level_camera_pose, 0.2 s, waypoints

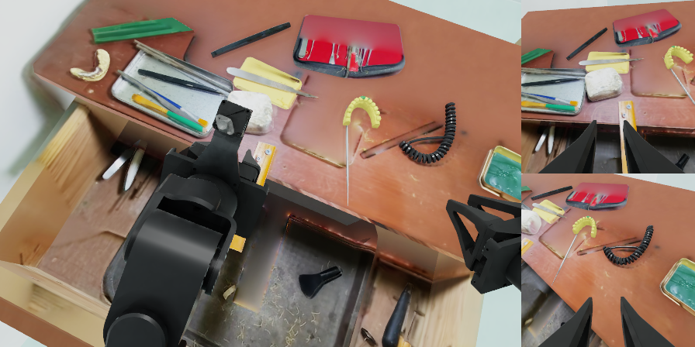R 243 451 91, -29 63 72, 96 16 24, 28. L -28 432 149, 22 65 73, 93 8 -35, 26. Camera 525, 1 96 28, 100 -1 0
R561613273471563572596516524028 L493608287522565573593508465026

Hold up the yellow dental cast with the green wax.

R557614275462570561592521533028 L508609295528574561587506452026
